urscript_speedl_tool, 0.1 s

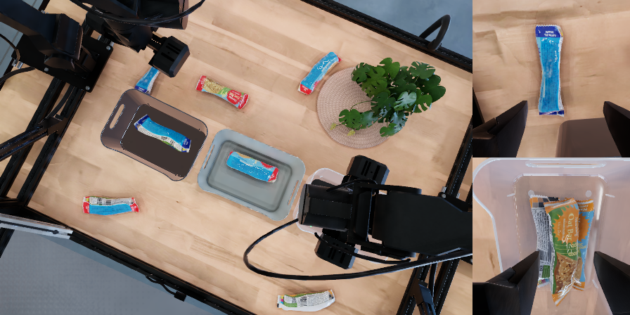R 204 593 -40, 5 100 -1, 40 -1 92, 40. L -175 588 269, 0 100 1, 84 0 -53, 58. Camera 697, 0 99 10, 100 0 0

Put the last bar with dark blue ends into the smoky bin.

speedl(in_tool([0.002, 0.000, -0.017, 0.00, 0.00, 0.00]), a=5) # right
rq_move(126) # right
speedl(in_tool([0.007, -0.014, 0.003, 0.03, -0.02, -0.04]), a=5) # left
rq_move(69) # left
